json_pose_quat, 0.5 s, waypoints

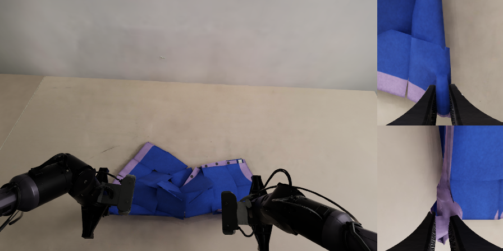R 189 -165 78, 21 0 -98, 98 5 21, 11. L 173 218 77, -1 0 -100, -100 -4 1, 12. Camera 9 -12 708, 58 4 -81, 7 -100 0
{"right": {"position": [0.189, -0.165, 0.078], "rotation": [0.077, 0.687, 0.719, 0.073], "gripper": 0.011}, "left": {"position": [0.173, 0.218, 0.077], "rotation": [0.001, 0.722, -0.692, -0.004], "gripper": 0.012}}

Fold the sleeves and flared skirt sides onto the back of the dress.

{"right": {"position": [0.254, -0.160, 0.070], "rotation": [-0.001, 0.690, 0.724, -0.009], "gripper": 0.000}, "left": {"rotation": [0.002, 0.722, -0.692, -0.005], "gripper": 0.000}}
